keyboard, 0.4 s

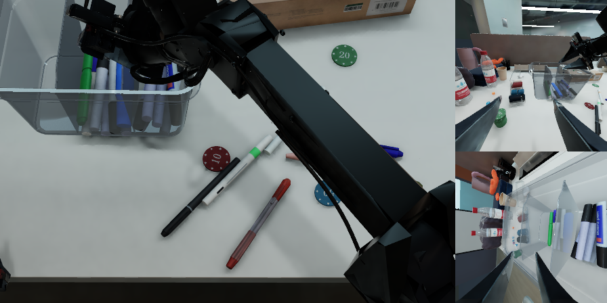R -143 661 462, -69 64 35, 70 71 9, 37. L -294 669 256, 3 1 100, 100 0 -3, 88. Camera 847, 1 90 44, 100 -2 0

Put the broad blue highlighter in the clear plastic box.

R> d10 r11 s5 l1 z4
